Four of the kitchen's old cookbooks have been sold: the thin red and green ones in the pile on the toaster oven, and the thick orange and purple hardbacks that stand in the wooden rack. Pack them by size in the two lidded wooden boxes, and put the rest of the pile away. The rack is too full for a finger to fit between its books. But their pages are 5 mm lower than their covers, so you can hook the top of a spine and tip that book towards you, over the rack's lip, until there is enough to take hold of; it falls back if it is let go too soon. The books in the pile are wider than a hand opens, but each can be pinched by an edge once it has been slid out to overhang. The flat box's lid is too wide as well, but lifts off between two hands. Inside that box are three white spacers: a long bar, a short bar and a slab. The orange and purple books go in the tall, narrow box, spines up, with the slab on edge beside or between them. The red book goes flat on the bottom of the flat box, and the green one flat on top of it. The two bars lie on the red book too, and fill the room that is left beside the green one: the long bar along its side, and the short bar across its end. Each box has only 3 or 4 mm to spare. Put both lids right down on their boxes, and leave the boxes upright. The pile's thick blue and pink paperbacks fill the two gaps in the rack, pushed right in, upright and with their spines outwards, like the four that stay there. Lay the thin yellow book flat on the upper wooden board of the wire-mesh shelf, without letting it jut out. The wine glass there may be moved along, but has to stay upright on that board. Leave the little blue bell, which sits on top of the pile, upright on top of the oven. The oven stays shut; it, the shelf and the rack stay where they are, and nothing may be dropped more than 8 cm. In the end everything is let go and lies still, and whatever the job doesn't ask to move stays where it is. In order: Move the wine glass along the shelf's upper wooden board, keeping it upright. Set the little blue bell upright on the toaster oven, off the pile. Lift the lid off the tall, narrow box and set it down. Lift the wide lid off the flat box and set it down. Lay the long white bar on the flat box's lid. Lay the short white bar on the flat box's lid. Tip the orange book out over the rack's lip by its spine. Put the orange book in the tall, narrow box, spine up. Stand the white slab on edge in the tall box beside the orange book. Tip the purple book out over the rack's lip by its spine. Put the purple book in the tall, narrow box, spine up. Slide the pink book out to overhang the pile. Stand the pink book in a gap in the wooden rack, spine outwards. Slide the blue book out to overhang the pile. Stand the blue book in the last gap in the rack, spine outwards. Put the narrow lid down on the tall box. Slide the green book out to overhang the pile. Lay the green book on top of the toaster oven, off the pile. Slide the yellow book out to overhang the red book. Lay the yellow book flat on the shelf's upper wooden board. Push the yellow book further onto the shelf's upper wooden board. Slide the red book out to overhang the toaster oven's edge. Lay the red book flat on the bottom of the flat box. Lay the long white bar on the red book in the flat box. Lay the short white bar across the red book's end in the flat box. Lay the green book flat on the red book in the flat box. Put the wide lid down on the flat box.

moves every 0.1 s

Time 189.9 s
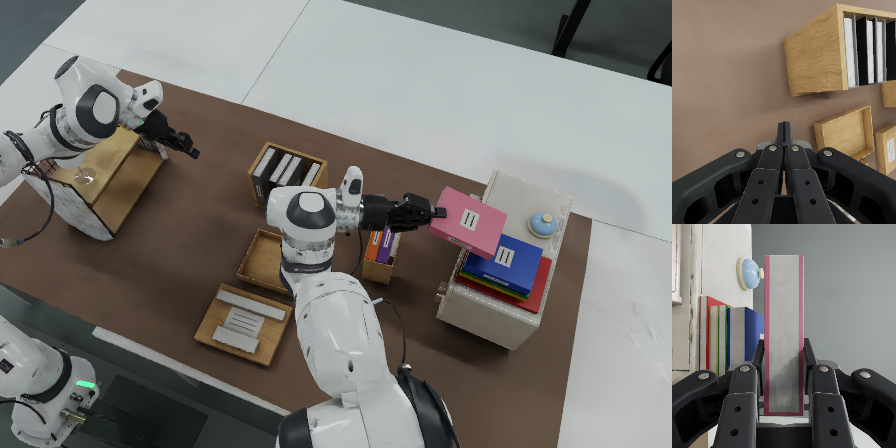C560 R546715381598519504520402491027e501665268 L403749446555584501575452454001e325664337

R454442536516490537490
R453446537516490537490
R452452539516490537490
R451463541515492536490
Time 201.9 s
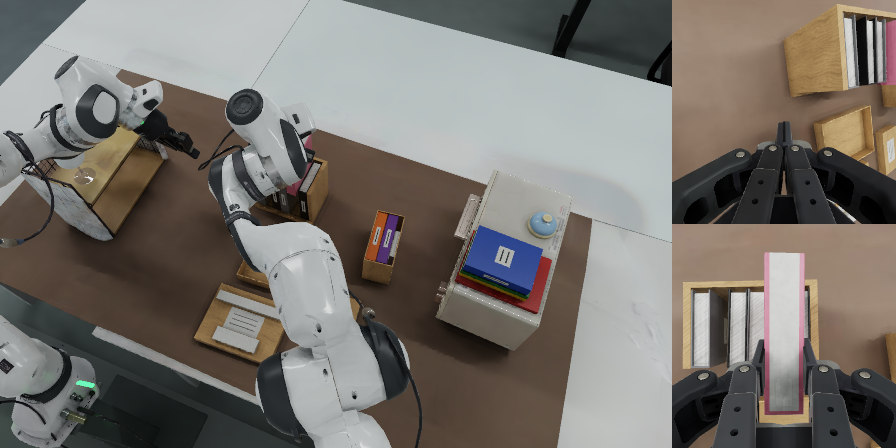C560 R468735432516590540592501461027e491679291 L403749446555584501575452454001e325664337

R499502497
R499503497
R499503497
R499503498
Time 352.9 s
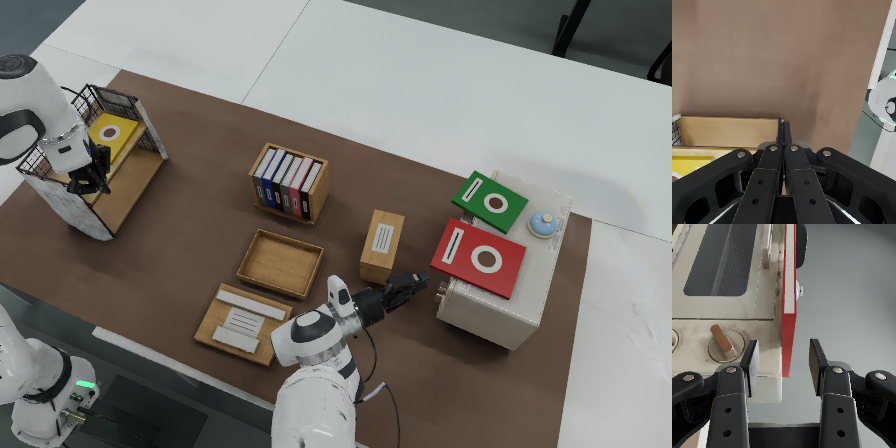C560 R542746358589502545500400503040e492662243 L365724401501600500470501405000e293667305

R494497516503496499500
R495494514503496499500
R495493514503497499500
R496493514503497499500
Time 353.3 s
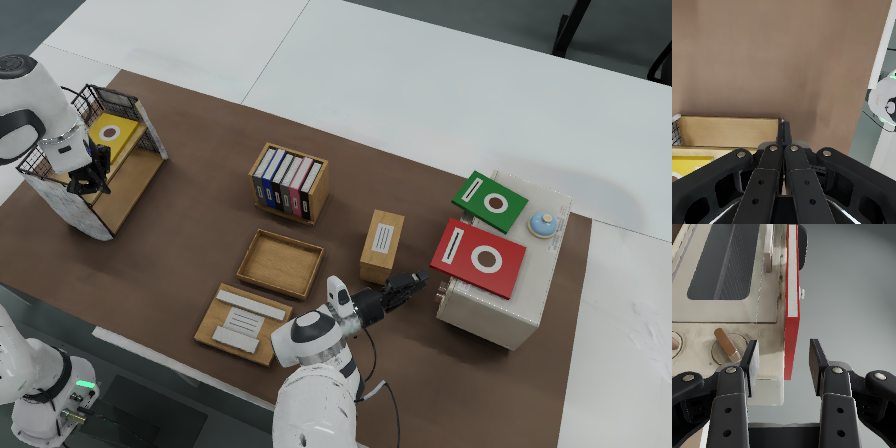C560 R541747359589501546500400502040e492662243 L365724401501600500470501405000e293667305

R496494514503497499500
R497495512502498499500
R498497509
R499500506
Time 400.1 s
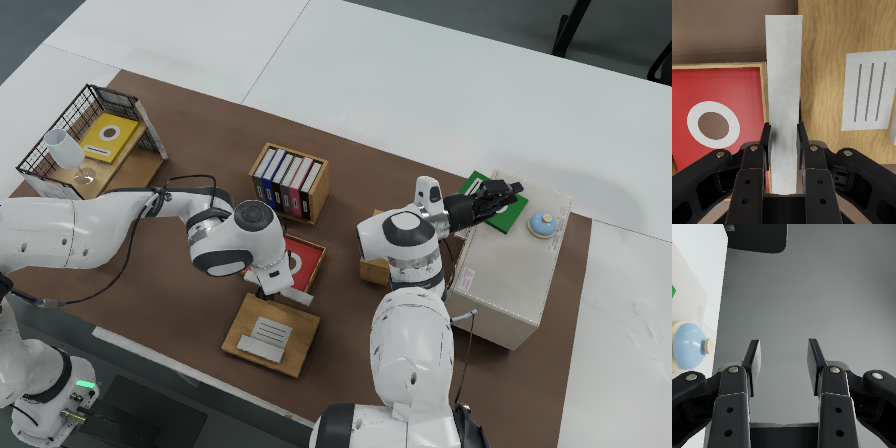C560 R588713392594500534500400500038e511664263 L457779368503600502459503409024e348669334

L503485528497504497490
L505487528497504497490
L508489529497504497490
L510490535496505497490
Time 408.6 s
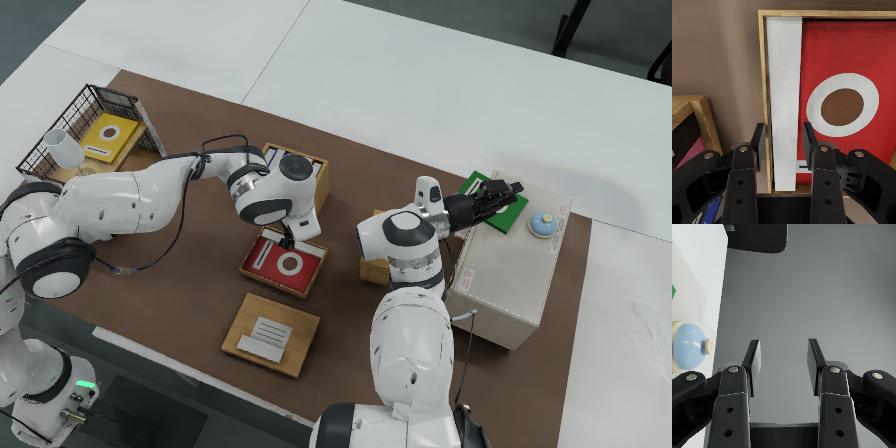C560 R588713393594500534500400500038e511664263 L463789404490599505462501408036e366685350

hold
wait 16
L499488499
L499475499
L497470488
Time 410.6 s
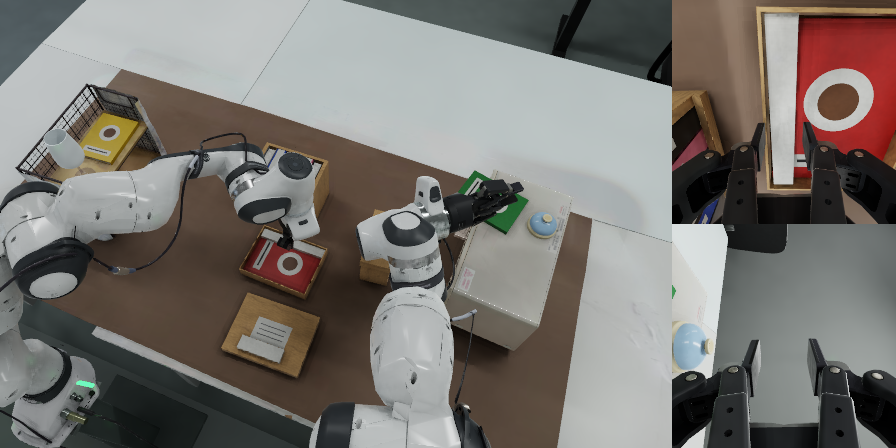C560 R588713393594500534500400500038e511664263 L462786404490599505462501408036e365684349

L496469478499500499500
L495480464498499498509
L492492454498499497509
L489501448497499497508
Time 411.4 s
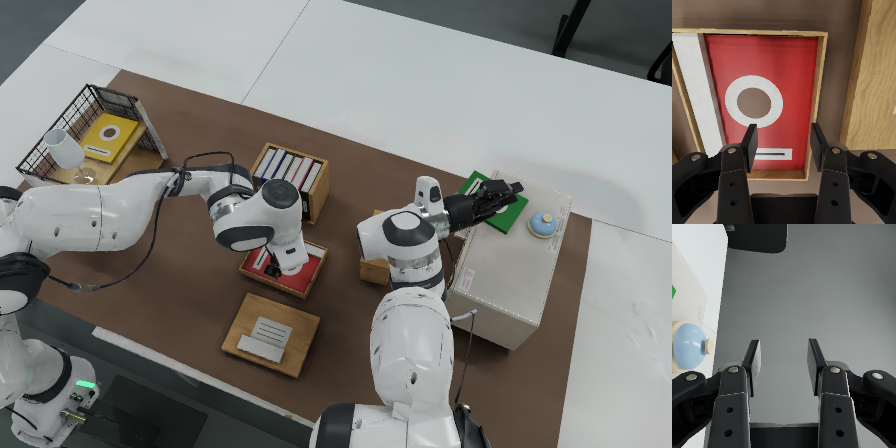C560 R588713393594500534500400500038e511664263 L457780380491599504463500407049e356674339

L495502463498499495500
L495502461498499495500
L495503454498499495500
L497502463498499496500
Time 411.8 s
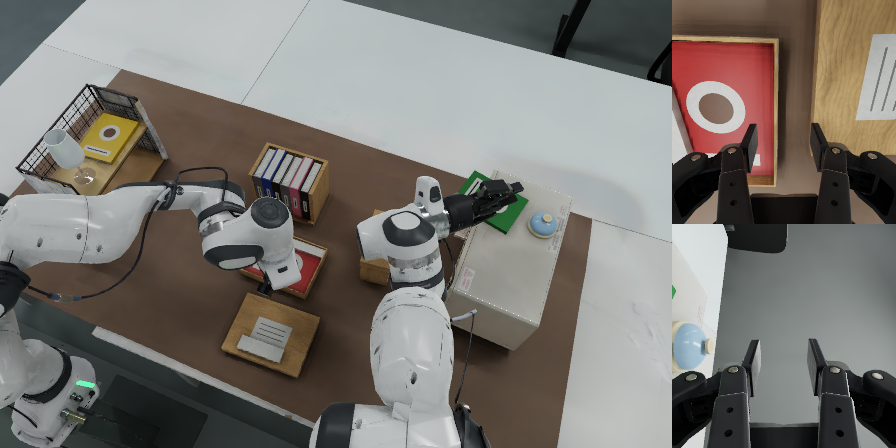C560 R588713393594500534500400500038e511664263 L454781370492600504464501407049e352671335

L496501461498499496505
L496500460498499495505
L496501454498499495505
L498501464498499495500
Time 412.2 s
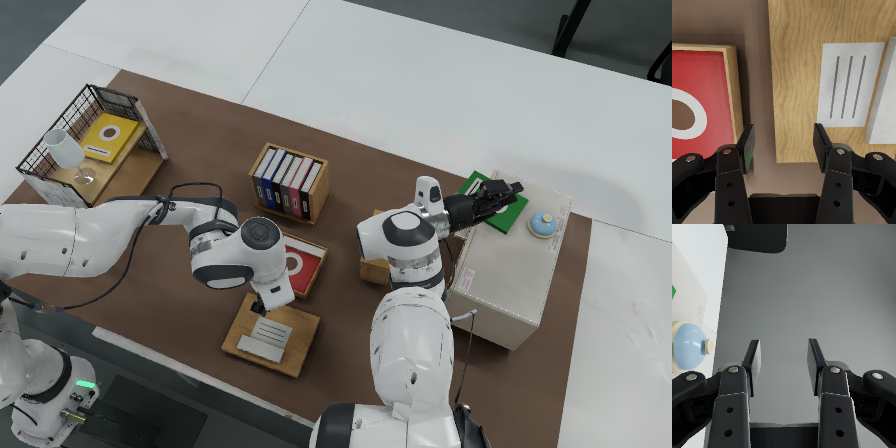C560 R588713393594500534500400500038e511664263 L451782359494600503464501407054e348668331

L497500461498500495500
L496500460498499495500
L496500457498499495500
L498500463498499495500
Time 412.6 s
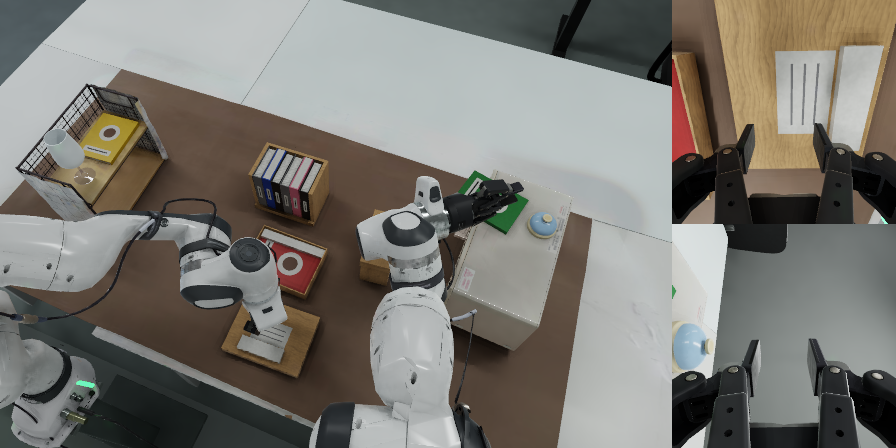C560 R588713393594500534500400500038e511664263 L449783348495600502465501406054e344667328

L499499467498500496500
L500498471498500496500
L501498474498499496500
L502499476498499496500
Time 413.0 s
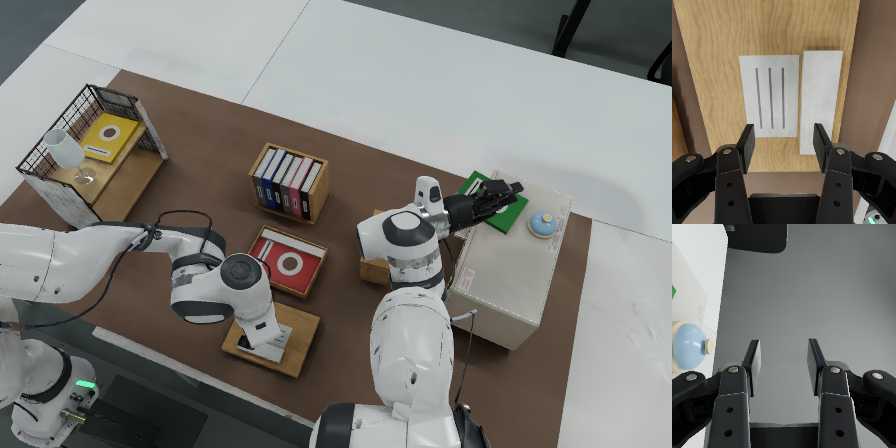C560 R588713393594500534500400500038e511664263 L447783340496600502465501406054e342666325

L503499479498499496500
L504498481498500496500
L504498483498500496500
L505497484498500496500
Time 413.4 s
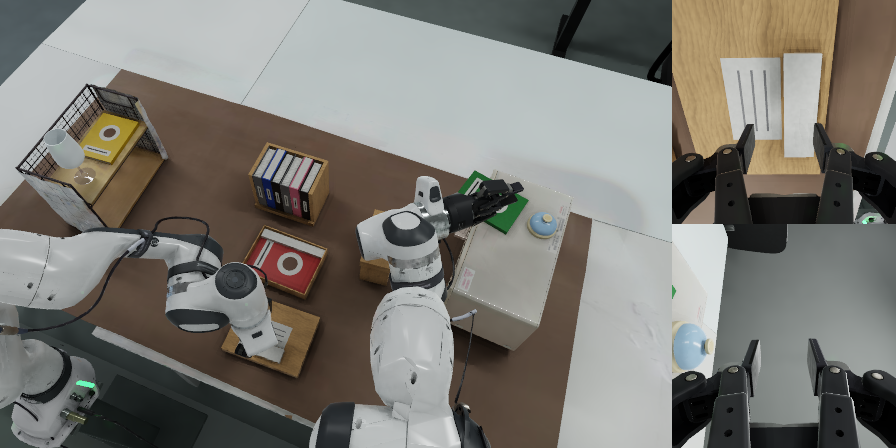C560 R588713393594500534500400500038e511664263 L446784336497600502465501406054e340665324

L505497484498499496500
L505497484498499496500
L505497487498500497500
L506497490498500497500
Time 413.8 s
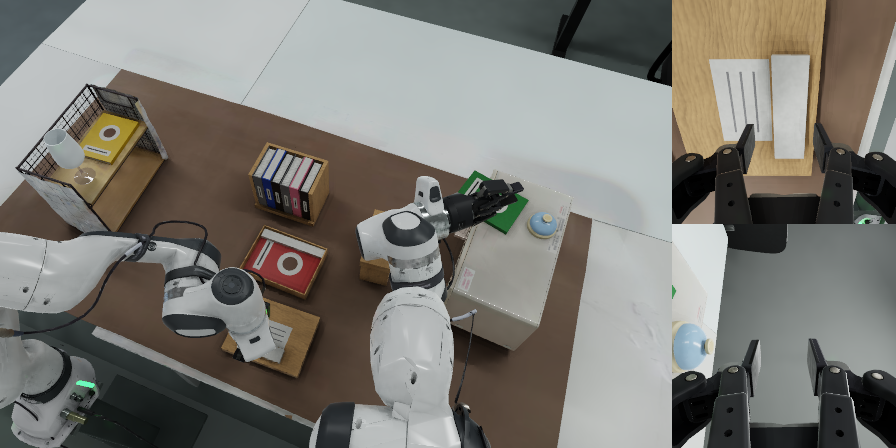C560 R588713393594500534500400500038e511664263 L445784334498600502465501406054e340665323

L507497492498500497500
L507497493498500497500
L507497493498500497500
L507497493498500497500
L506497494
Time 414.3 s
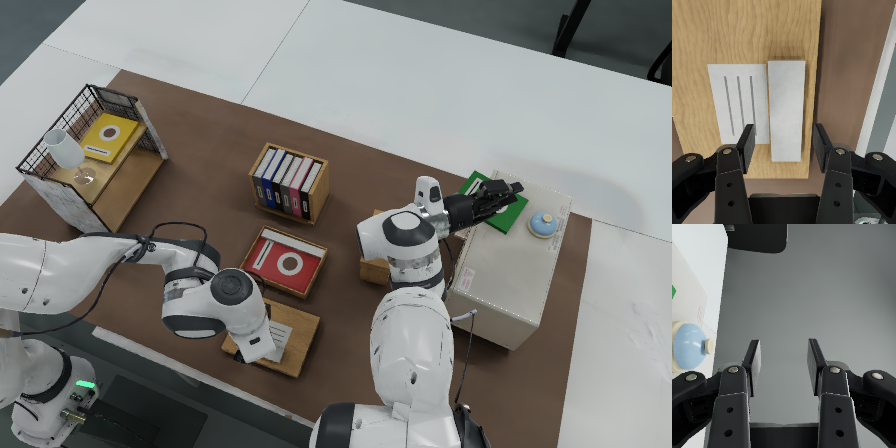C560 R588713393594500534500400500038e511664263 L446784333499600501466500406054e339665323

L504498497
L502499499
hold
hold
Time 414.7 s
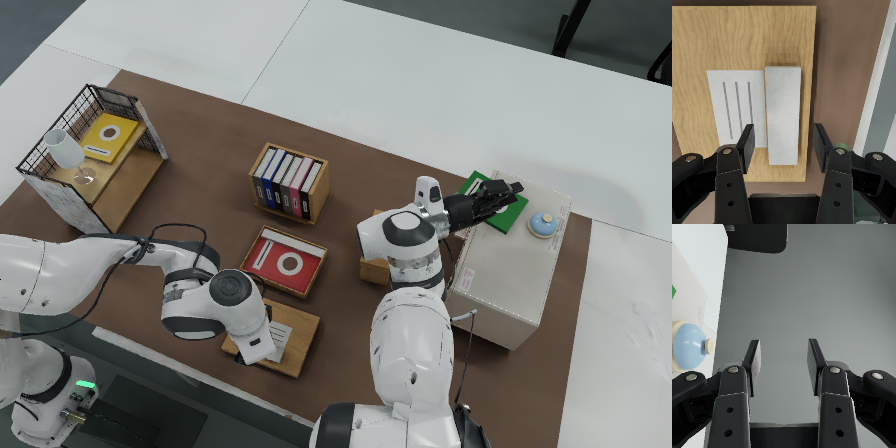C560 R588713393594500534500400500038e511664263 L447783332500600500466500406054e339665323

hold
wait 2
L500506501
L500511501
L500514501
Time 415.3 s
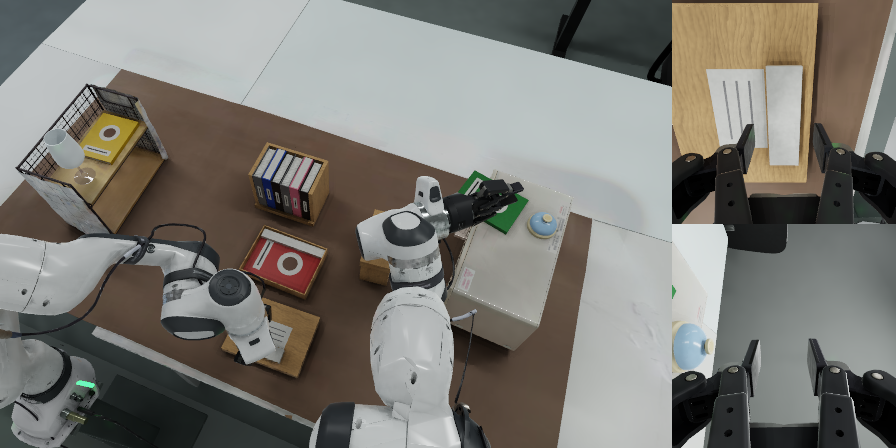C560 R588713393594500534500400500038e511664263 L447784332501600500466500406054e339665323

L501513500
L502513500
L504513500
L505514501
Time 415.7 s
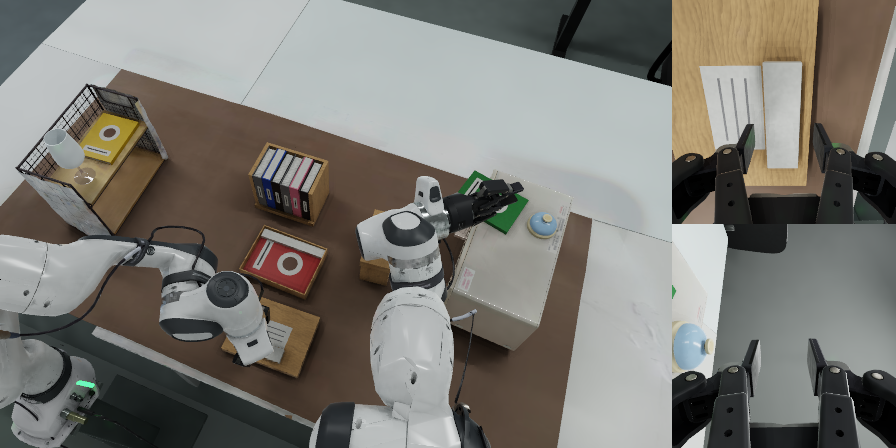C560 R588713393594500534500400500038e511664263 L446786332501600500466501406054e339665323

L505516501
L505517501
L506515501
L506512501
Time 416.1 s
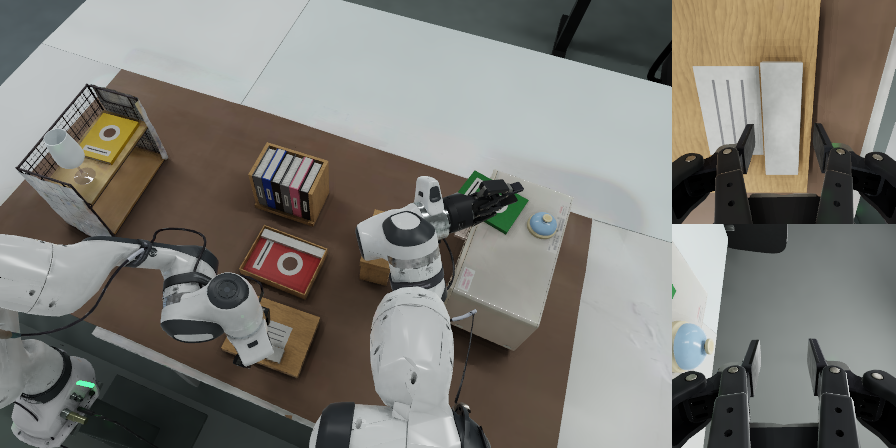C560 R588713393594500534500400500038e511664263 L446789332501600500466500406054e340665324

L506509501
L506507501
L506506501
L506506502
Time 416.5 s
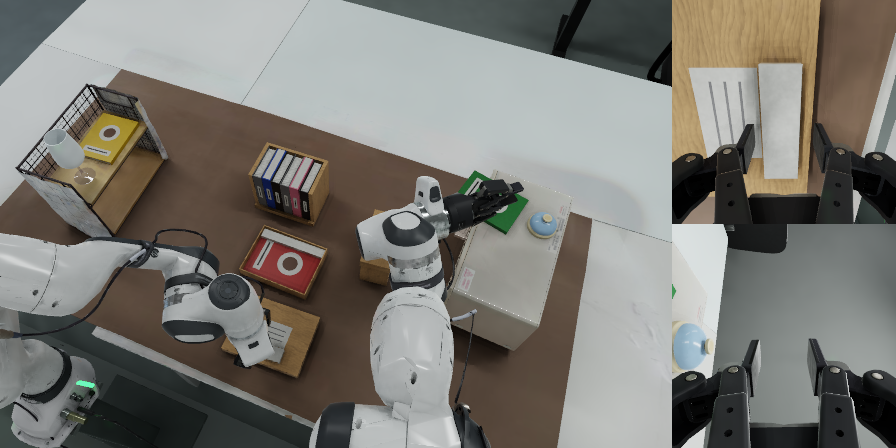C560 R588713393594500534500400500038e511664263 L446790332501600499466500406054e341665324

L506504502
L505502502
L504500502
L502499501
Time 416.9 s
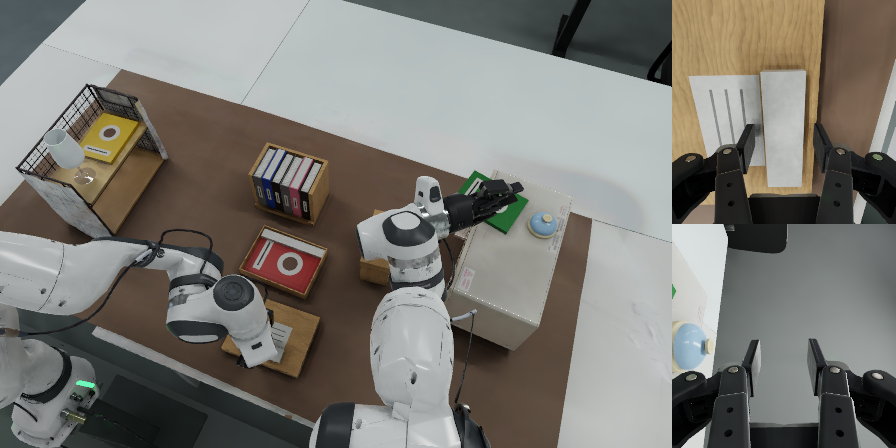C560 R588713393594500534500400500038e511664263 L447791332501600500465500406054e343666325

hold
L499498501
L498499500
L497499500
L497499500
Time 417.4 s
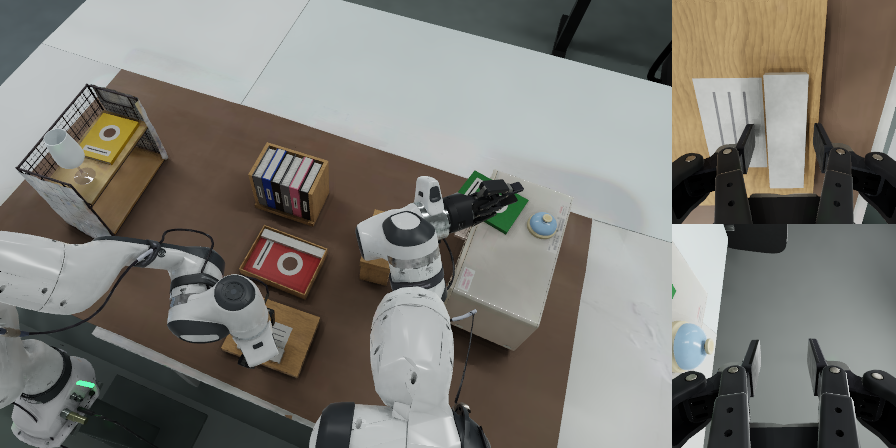C560 R588713393594500534500400500038e511664263 L448791332501600500465500406054e344666325

L497499500
L497499500
L497499500
L498499500
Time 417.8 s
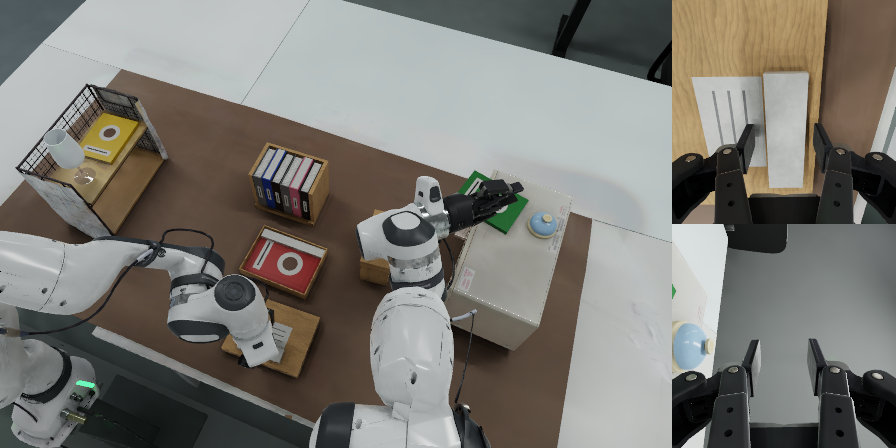C560 R588713393594500534500400500038e511664263 L447791332500600500465500406054e344666325

L498499500
hold
hold
L499499500500500500460
L499498500500500500460
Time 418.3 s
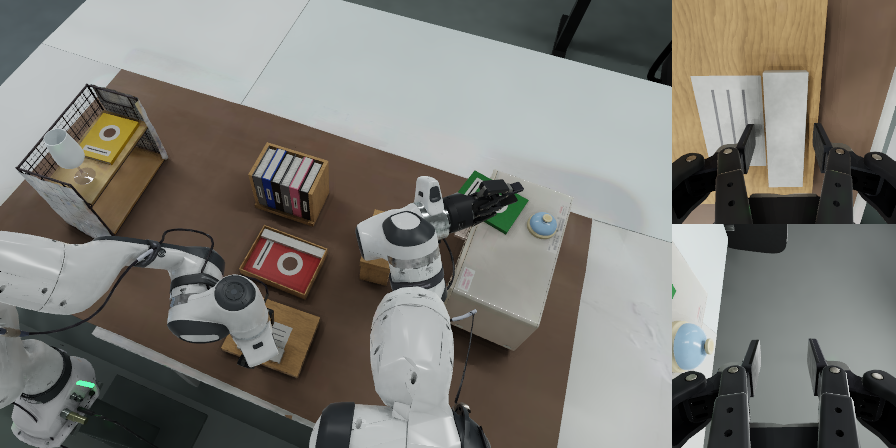C560 R588713393594500534500400500038e511664263 L447791332500600500466500406045e344666325

L499498500500500500460
L499498500500500500463
L500499500500500500467
L500499500500500500467
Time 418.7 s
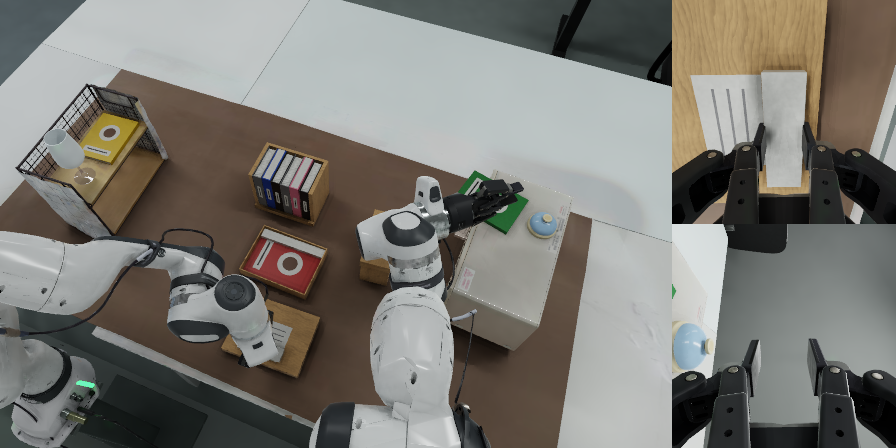C560 R588713393594500534500400500038e511664263 L447791332500600500466500406033e343666325

L500499500500500500467
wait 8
L501486501
L501472503500498500490
L509466519499489500490
L517466534499479501490
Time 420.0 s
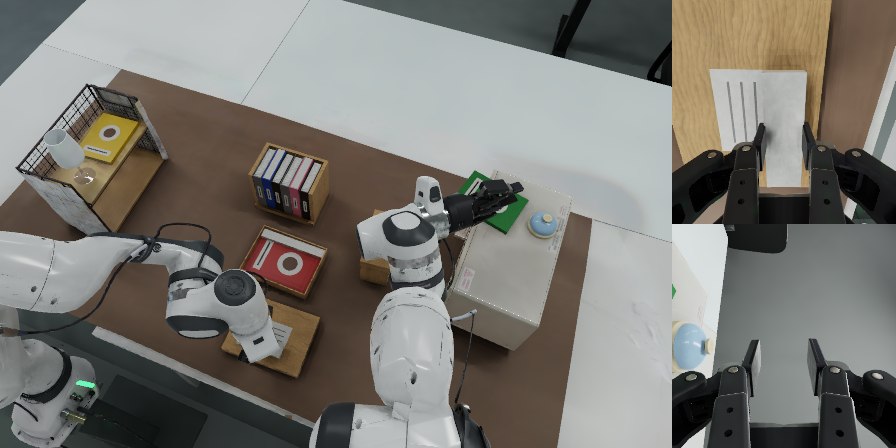C560 R588713393594500534500400500038e511664263 L448784335499600501470501405033e342665325

L525474551497469502490
L532484562496462503490
L538493565495459503490
L543501564495458504490
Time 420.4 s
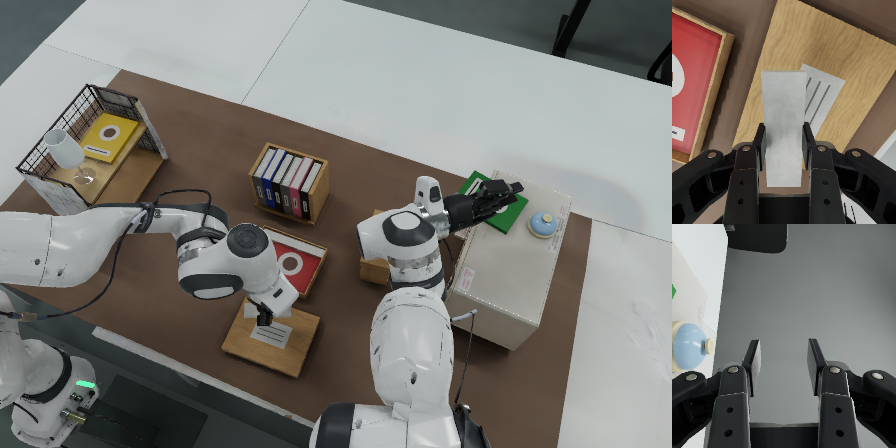C560 R588713393594500534500400500038e511664263 L453775353498600500508500400033e344667329

L543508557495457505490
L542511552494457505490
L539514545495458505490
L536515539494458505490
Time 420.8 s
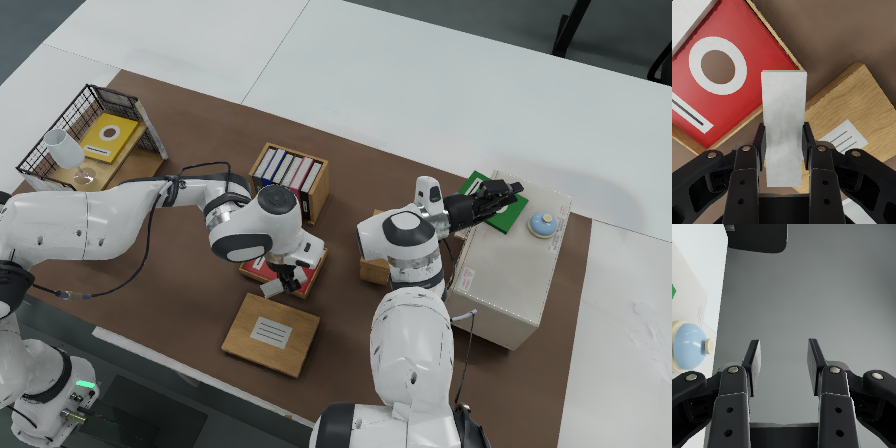C560 R588713393594500534500400500038e511664263 L461775369494600496550499414033e355673337

L532518531494458505490
L530520525493457505490
L527520519493462505490
L524519515493467504490
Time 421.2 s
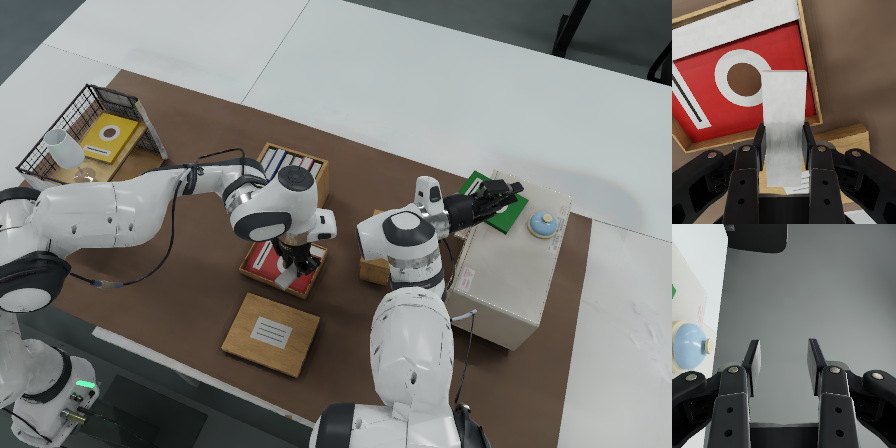C560 R588713393594500534500400500038e511664263 L467778378492599490581500442033e363680343

L521516510494475503490
L518514506495481502490
L515512502496487501490
L513510500496491500490
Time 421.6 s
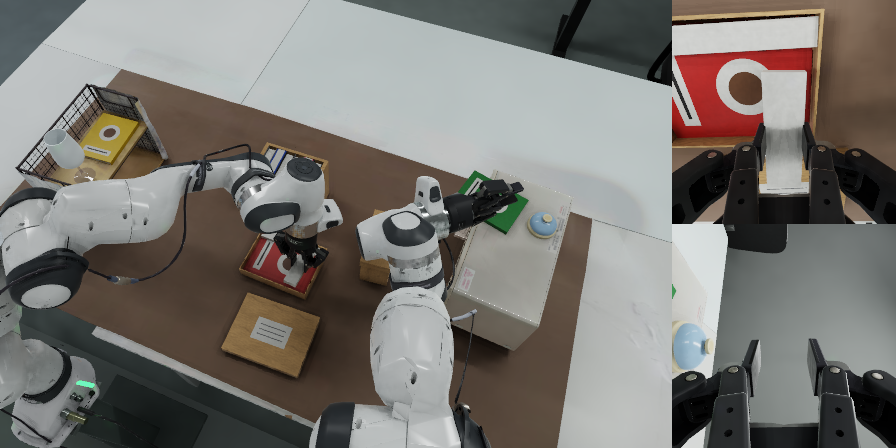C560 R588713393594500534500400500038e511664263 L469780381492599486591502458033e367683345

L511509498496494500490
L510508497496496499490
L509509497497498499490
L509509497497498499490
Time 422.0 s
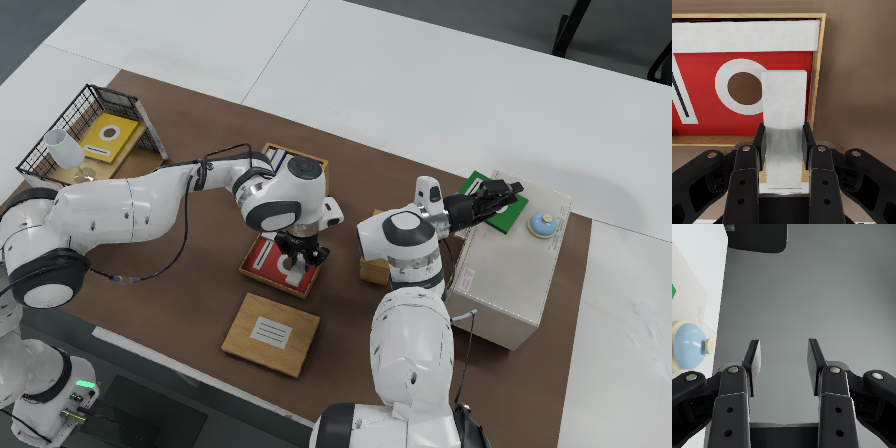C560 R588713393594500534500400500038e511664263 L470780381492599485592501461033e368684346

L509509497497499499490
L508509498
L507507499
L505504500
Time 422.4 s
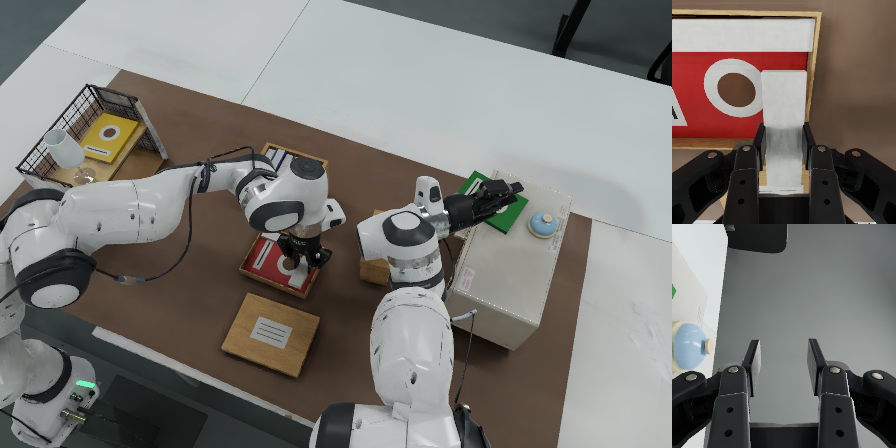C560 R588713393594500534500400500038e511664263 L472782381493598483593500462033e369686346

L503501500
L500498501
L499497501
L498498500
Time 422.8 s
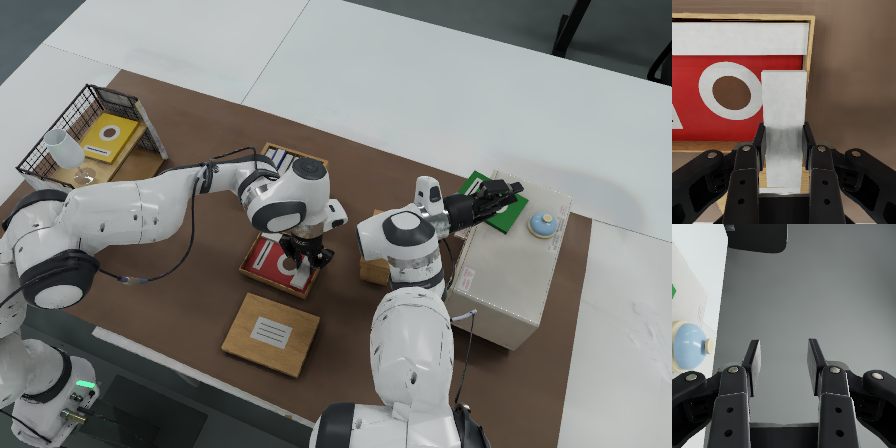C560 R588713393594500534500400500038e511664263 L473783381493598483593500462033e370686347

L497498500
L497499499
L497499499
L497499499
L497499499
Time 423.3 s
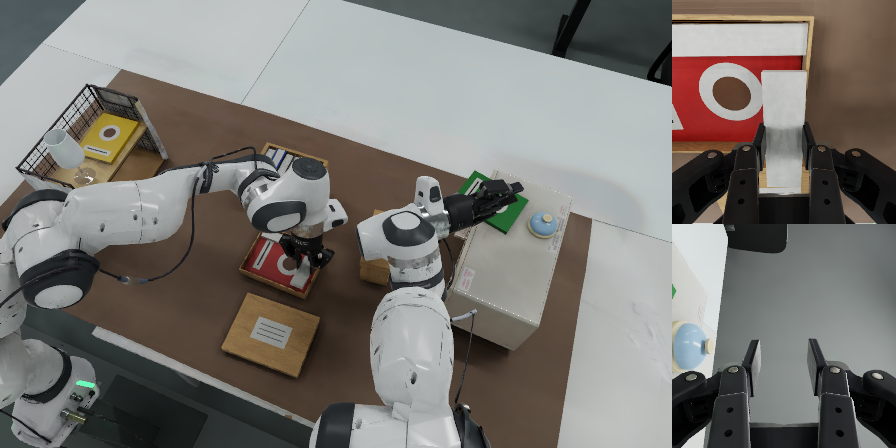C560 R588713393594500534500400500038e511664263 L473783381493598483592500462033e370686347

L497499499
L497504499
L497508499
L497512499
L499510500
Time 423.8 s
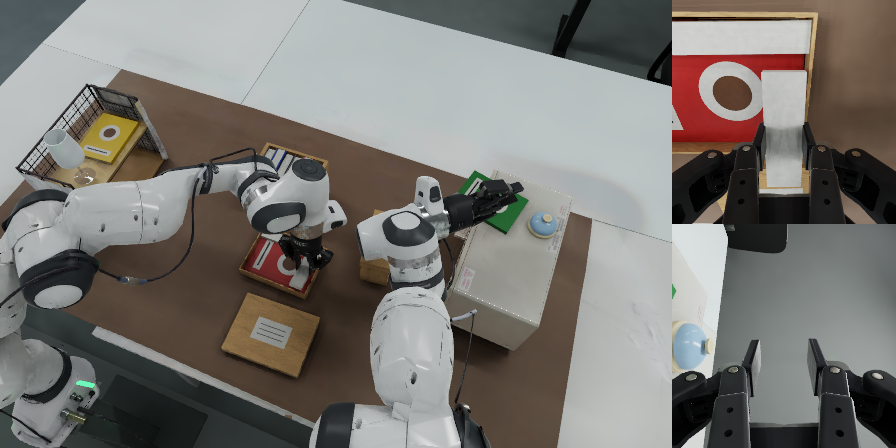C560 R588713393594500534500400500038e511664263 L472784380493598483592500461033e370686347

L500511500
L501511500
L502513500
L502514500
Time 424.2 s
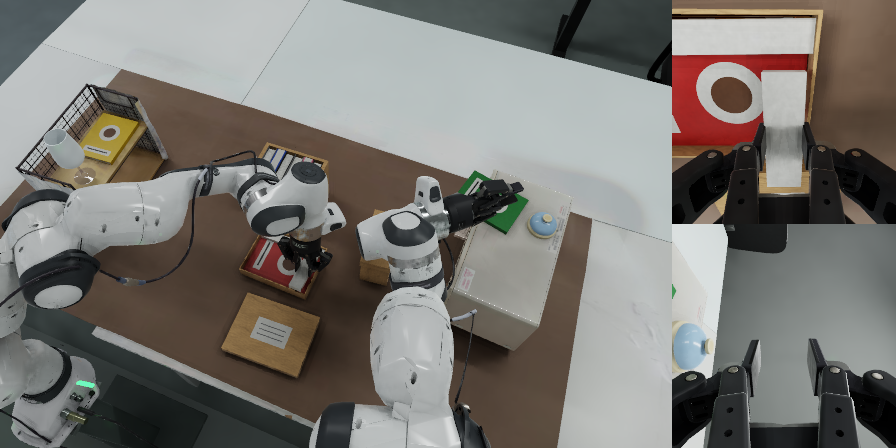C560 R588713393594500534500400500038e511664263 L471786380493598483592500461033e370686347

L503513501
L503511501
L504508501
L504507501
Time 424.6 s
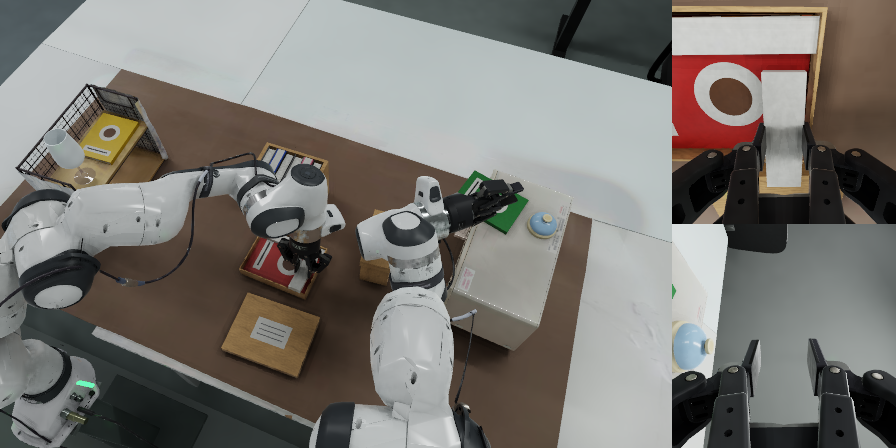C560 R588713393594500534500400500038e511664263 L471787380493598483592500461033e370686347

L504507501
L504507502
L504506501
L503505501
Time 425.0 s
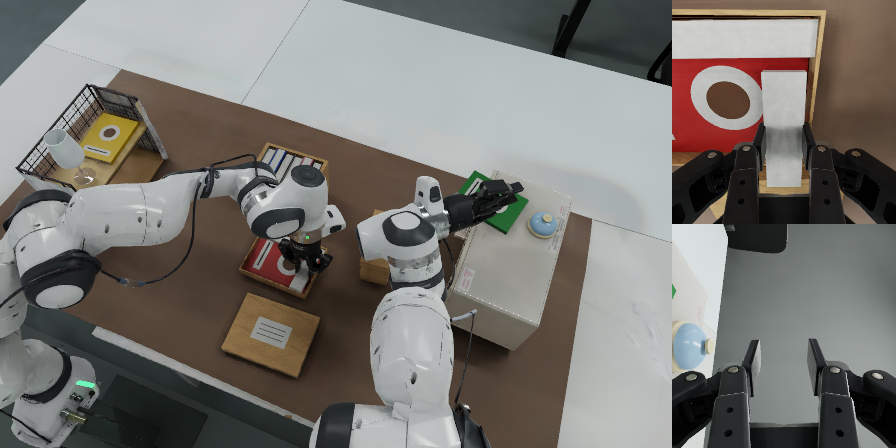C560 R588713393594500534500400500038e511664263 L472788380493598483592500462033e370687347

L502503501
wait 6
L503500503
L504500506500499501490
L503500506
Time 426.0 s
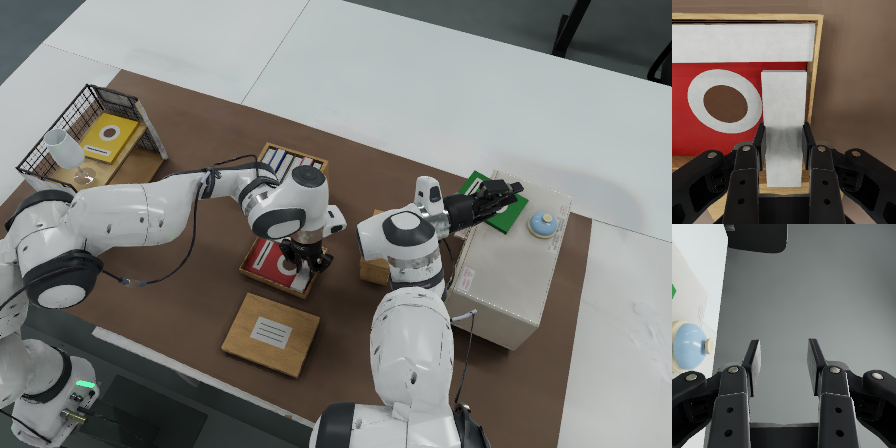C560 R588713393594500534500400500038e511664263 L472789381494598483592499462033e371687347

L503500507
L502500509
L500500507
L498500505
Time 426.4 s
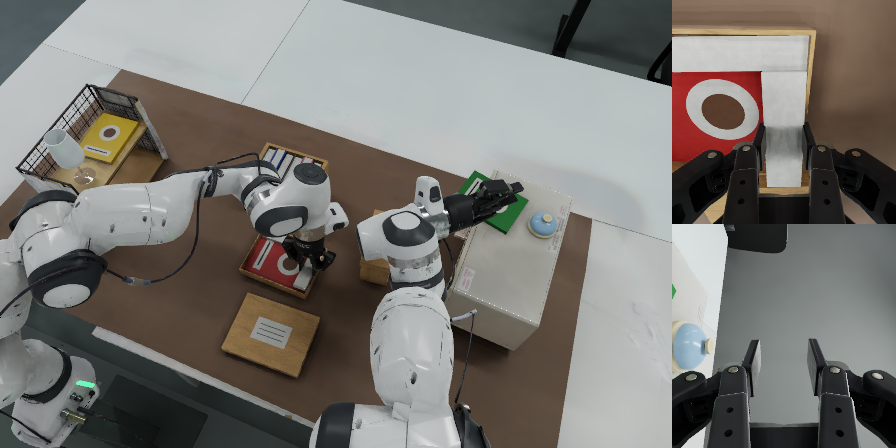C560 R588713393594500534500400500038e511664263 L474789382494598483593499462033e371689348

L497500504
L497500503
L497500503
L497500503
L497500503
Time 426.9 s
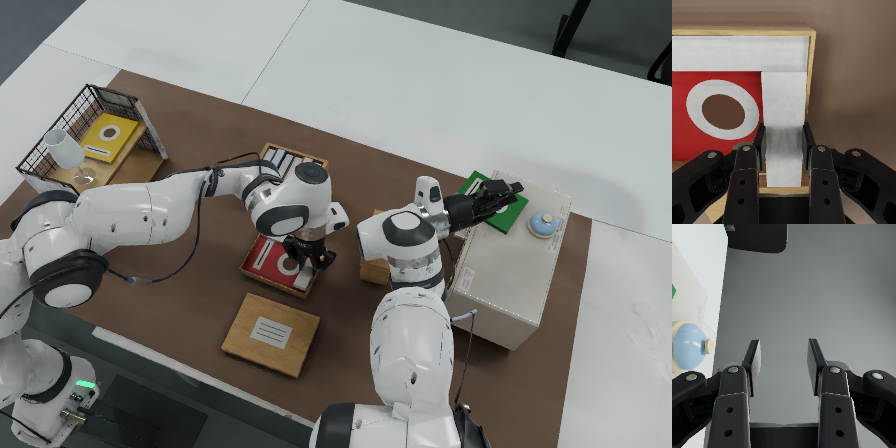C560 R588713393594500534500400500038e511664263 L474789382494598483593499462033e372689348

L497500503
L497500503
L497500503
L498500502
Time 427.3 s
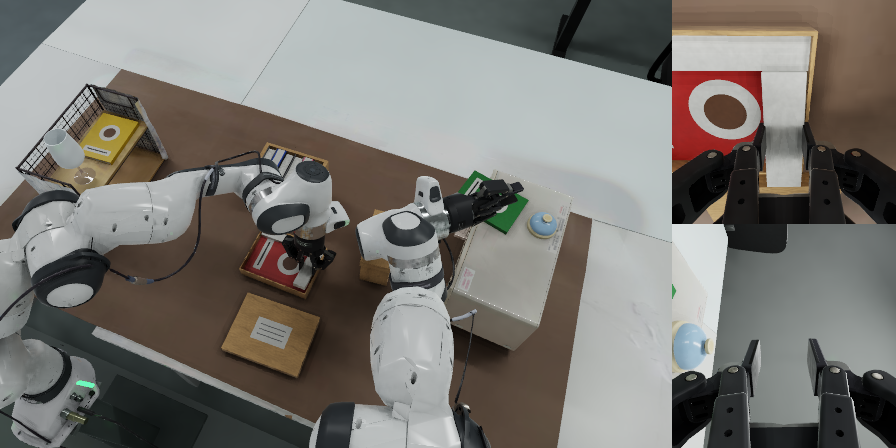C560 R588713393594500534500400500038e511664263 L474789383493598482593500462033e372690348

L498500501
hold
hold
L499500500501499500514
L499500500501499500512
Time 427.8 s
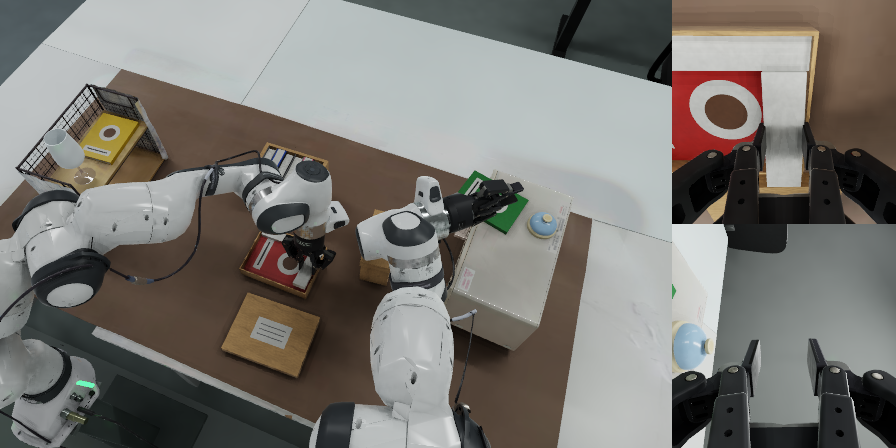C560 R588713393594500534500400500038e511664263 L473789383493598482593500462035e372690348

L499500500501499500512
L499500500501499500508
hold
L500499498
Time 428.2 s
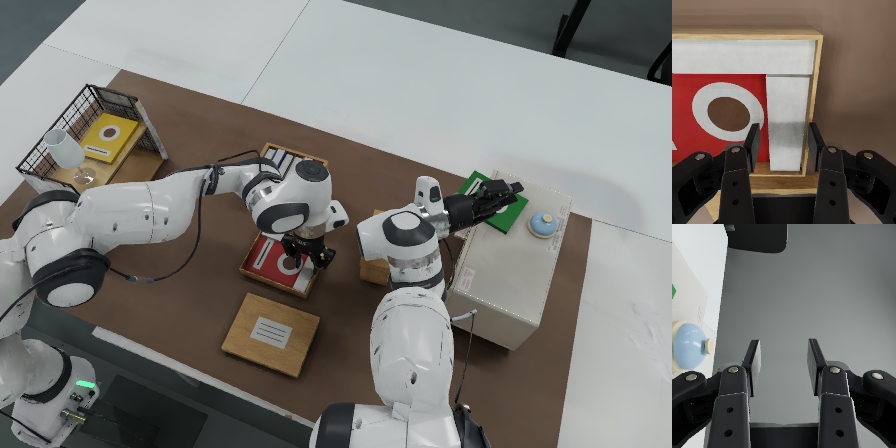C560 R588713393594500534500400500038e511664263 L473789384493598483593500463045e372690348

L500499498
L500499498
L500499498
L500499498
